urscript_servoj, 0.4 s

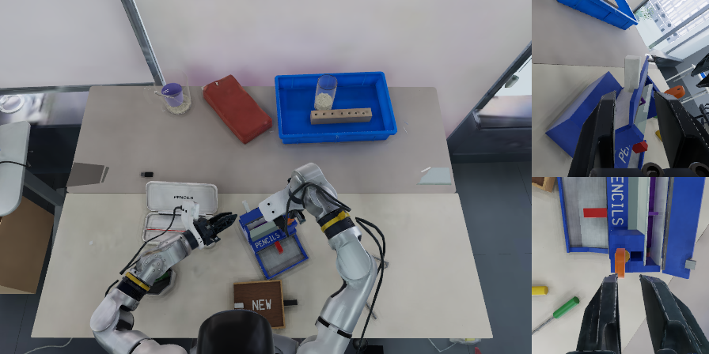R joints -107 -52 91 33 29 -1 91, 331 -123 179, -7 16 -98, 91 41 0, 14. L joints -45 56 -42 -3 -111 22 -6, 348 25 147, 54 -82 -21, -46 -49 74, 26. Camera 36 -45 1039, 42 -3 -91, -7 -100 0
servoj([-1.8630, -0.9154, 1.5855, 0.5722, 0.5105, -0.0224, 1.5922]) # right
rq_move(211) # right
servoj([-0.7854, 0.9833, -0.7397, -0.0571, -1.9423, 0.3844, -0.1008]) # left
rq_move(174) # left

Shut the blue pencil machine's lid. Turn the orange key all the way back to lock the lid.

servoj([-1.8666, -0.9117, 1.5955, 0.5996, 0.5146, -0.0348, 1.6040]) # right
rq_move(210) # right
rq_move(173) # left
